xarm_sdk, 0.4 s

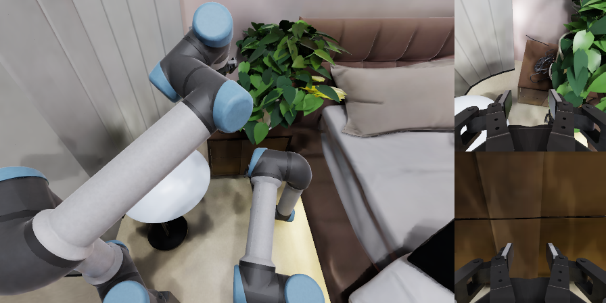R 707 -220 160, 95 0 -31, 0 -100 0, 42. L 538 -8 843, 69 3 -72, 15 -98 11, 46. Camera -105 -23 1187, 68 -3 -73, -4 -100 0
right.set_servo_cartesian([706.6, -219.6, 159.5, -179.6, -71.9, -0.1])
right.set_gripper_position(423)
left.set_servo_cartesian([538.1, -8.3, 843.4, 171.7, -42.9, 14.6])
left.set_gripper_position(462)

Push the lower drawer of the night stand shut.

finish()
